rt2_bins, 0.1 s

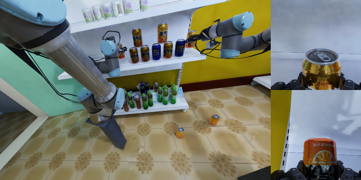R 624 -59 797, 73 59 -34, -62 78 0, 67. L 426 468 812, 89 33 -31, 35 -94 0, 67. Camera -261 41 997, 70 37 -61, 34 -92 -17

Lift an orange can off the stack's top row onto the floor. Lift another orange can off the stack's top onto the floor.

0 129 128 126 128 128 128 178 131 129 126 128 128 127 179
